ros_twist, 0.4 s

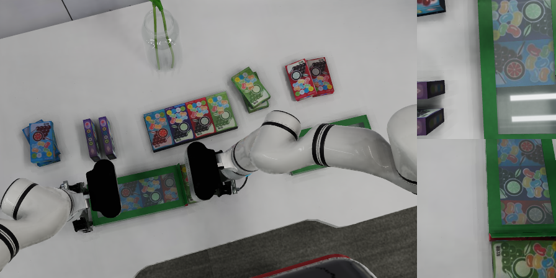R 331 -6 18, 8 28 -96, 100 -6 7, 29. L 342 256 22, 12 -4 -99, -99 5 -13, 60. Camera 130 57 1077, 26 -7 -96, -27 -96 0

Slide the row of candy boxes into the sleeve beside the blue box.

right_twist: {linear: {x: -0.001, y: 0.010, z: 0.000}, angular: {x: 0.00, y: 0.00, z: 0.00}}
right_gripper: {position: 0.028}
left_twist: {linear: {x: 0.000, y: 0.000, z: 0.000}, angular: {x: 0.00, y: 0.00, z: 0.00}}
left_gripper: {position: 0.061}
